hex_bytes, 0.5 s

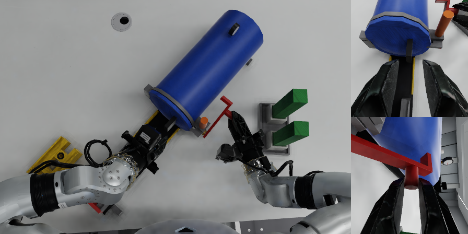R 135 733 170, -34 19 92, 20 -94 26, 15. L -36 676 118, 46 65 61, 80 0 -61, 27. Camera 839, 0 97 23, 100 0 0

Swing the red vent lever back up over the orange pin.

99986F7286849C04A4E77800800800800800800A8C
